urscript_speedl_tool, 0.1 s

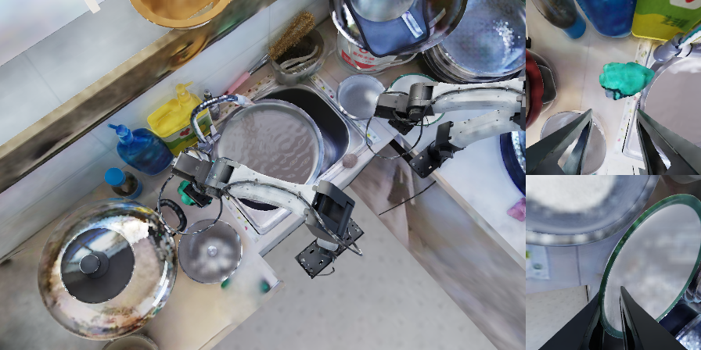R 440 1103 492, 22 92 33, 61 -39 69, 21. L -167 1024 251, -33 94 14, 63 10 77, 59. Camera 1167, 0 96 27, 100 0 0

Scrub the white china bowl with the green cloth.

speedl(in_tool([0.015, 0.004, -0.014, 0.01, 0.11, 0.02]), a=5) # right
rq_move(162) # right
speedl(in_tool([-0.125, -0.065, -0.058, -0.04, 0.03, -1.25]), a=5) # left
rq_move(100) # left
